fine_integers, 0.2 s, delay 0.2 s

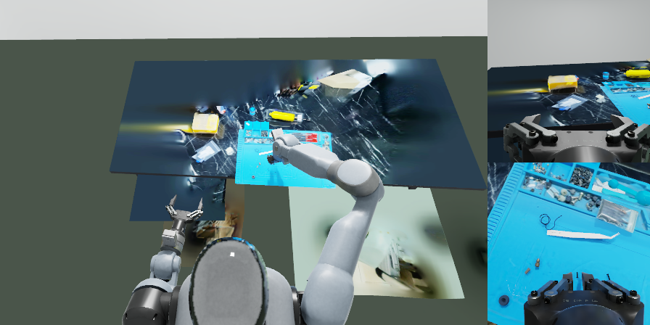R 634 -155 23, 26 8 -96, 29 -96 0, 14. L 424 207 130, 95 -15 -26, -16 -99 -2, 103. Camera -26 -32 1286, 46 1 -89, 0 -100 -1
63447,-15531,2299,-30387,-4530,-4284,1412,42407,20662,12964,24207,-2094,18580,10320

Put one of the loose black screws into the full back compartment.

63411,-15698,1543,-30403,-4550,-4247,1386,42407,20662,12964,24207,-2094,18580,10320
